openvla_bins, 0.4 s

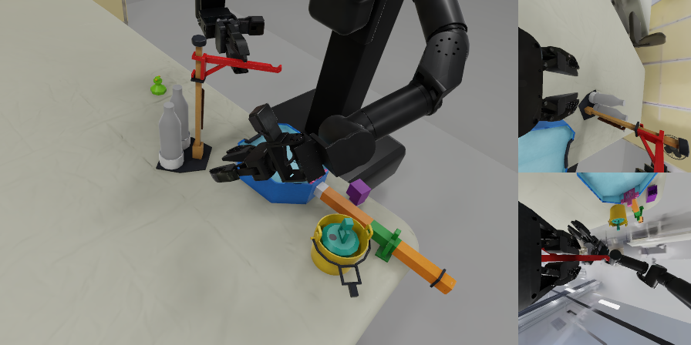R -39 -277 957, 37 69 -62, 8 -69 -72, 16. L -96 -20 937, -79 5 61, 47 -60 65, 42. Camera 865, 13 -68 -72

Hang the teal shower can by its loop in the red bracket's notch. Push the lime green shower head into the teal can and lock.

129 128 129 127 127 129 109 128 128 128 128 128 128 133
